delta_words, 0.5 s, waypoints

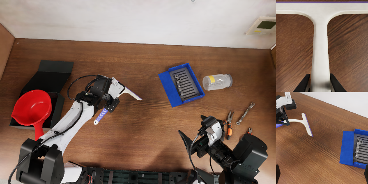R 193 601 122, -47 45 76, 85 -1 53, 95. L -112 794 286, 24 91 34, 79 2 -62, 21. Camera 901, 1 92 38, 100 -1 0

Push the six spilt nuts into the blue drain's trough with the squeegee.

L left 86 down 23 near 35 ccw 15 close 21
